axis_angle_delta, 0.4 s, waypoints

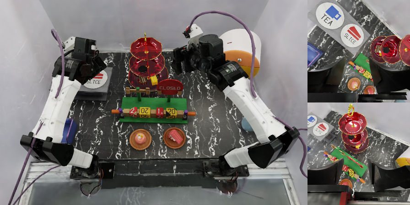R 353 -96 348, 77 49 -41, 51 -86 -6, 69. L 344 269 308, 70 28 -66, 56 -79 25, 64. Camera -189 3 940, 51 1 -86, -1 -100 -2

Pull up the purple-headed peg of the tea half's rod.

right position: -2.9 11.3 -7.2; rotation: -0.13 -0.02 0.99 31.9; gripper: 4.7
left position: -4.6 2.4 -12.4; rotation: -0.70 0.55 0.46 35.0; gripper: 4.5
